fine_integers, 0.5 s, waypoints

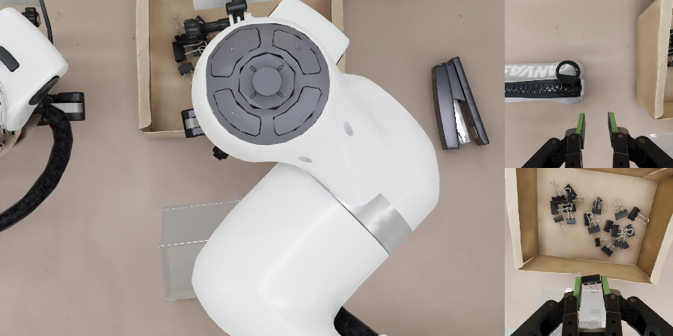R 439 -14 124, 6 2 -100, 19 -98 -1, 25. L 449 211 129, 14 -2 -99, 2 -100 2, 34. Camera 362 -8 805, 3 -1 -100, 0 -100 1
43937,-1430,12429,-31141,-2955,-968,2532,44875,21095,12899,31143,267,2226,3449

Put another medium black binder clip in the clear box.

29283,-996,8790,-31397,293,919,0,48572,7734,11147,28540,11704,290,3511
